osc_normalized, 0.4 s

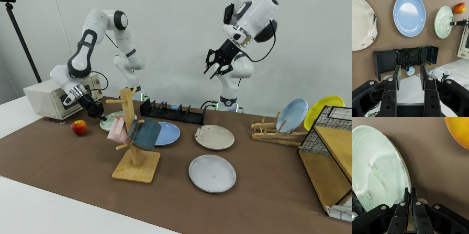R 525 -296 41, -5 62 -79, 1 -79 -62, 5. L 415 261 315, 4 -57 -82, 3 -82 57, 34. Camera 1190 318 529, -83 -23 -51, -27 96 0

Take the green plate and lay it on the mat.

[0.000, 0.005, -0.034, -0.008, 0.007, 0.008, 0.99, 0.002, -0.005, 0.002, 0.000, 0.000, 0.000, 0.23]
